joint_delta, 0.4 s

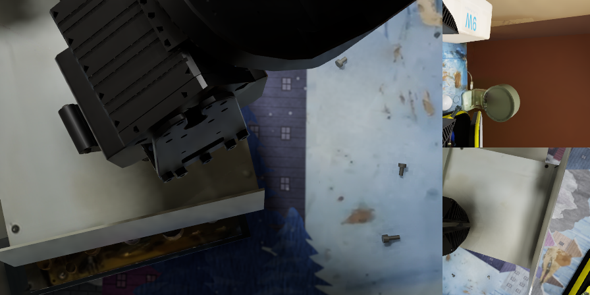R joints -94 -15 118 -107 -161 19 -60, 302 21 111, 1 0 -100, 41 -91 0, 4. L joints 21 10 4 -137 9 38 -5, 471 223 213, 95 -16 -28, -17 -99 0, 94. Camera 152 -18 854, 18 3 -98, -8 -100 -4

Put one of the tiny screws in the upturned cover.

R550500461516515494459496
